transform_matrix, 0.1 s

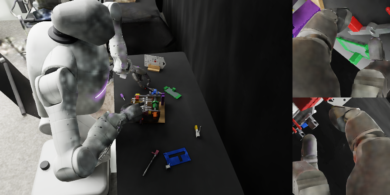R 294 -27 145, 16 78 -60, -98 17 -4, 28, tips -46 -76 197, -43 -112 197, -24 -78 97, -5 -82 91, 16 -87 80. L 376 231 42, 27 -56 -78, 75 63 -20, 32, tips -46 74 197, -45 116 197, -25 77 99, -5 79 94, 14 83 85. Camera 259 -829 1058, 8 68 -73, 99 -12 0
right matrix: -0.072 -0.984 0.163 0.294 -0.596 0.174 0.784 -0.027 -0.800 -0.040 -0.599 0.145; gripper: 0.028; thumb: -0.046 -0.076 0.197; index: -0.043 -0.112 0.197; middle: -0.024 -0.078 0.097; ring: -0.005 -0.082 0.091; little: 0.016 -0.087 0.080
left matrix: -0.608 0.747 0.268 0.376 0.533 0.635 -0.559 0.231 -0.588 -0.197 -0.785 0.042; gripper: 0.032; thumb: -0.046 0.074 0.197; index: -0.045 0.116 0.197; middle: -0.025 0.077 0.099; ring: -0.005 0.079 0.094; little: 0.014 0.083 0.085

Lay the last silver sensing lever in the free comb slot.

right matrix: -0.072 -0.984 0.164 0.294 -0.596 0.174 0.784 -0.026 -0.800 -0.042 -0.599 0.145; gripper: 0.031; thumb: -0.046 -0.077 0.197; index: -0.043 -0.111 0.197
left matrix: -0.610 0.745 0.271 0.375 0.532 0.638 -0.556 0.232 -0.587 -0.195 -0.785 0.038; gripper: 0.031
